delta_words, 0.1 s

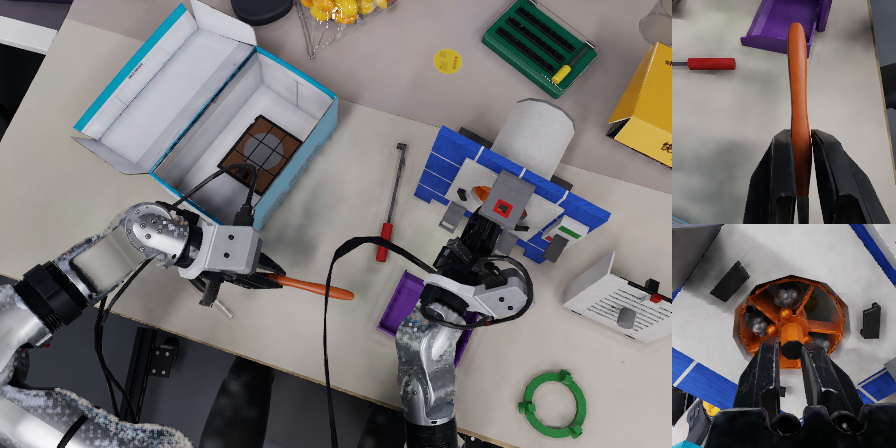R 188 678 207, 50 0 87, 61 71 -35, 13. L -74 714 136, 77 61 -18, -23 0 -97, 12. Camera 807, 0 96 28, 100 0 0

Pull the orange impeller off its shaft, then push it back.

R right 0 tipaway 0 close 13 L right 0 close 12
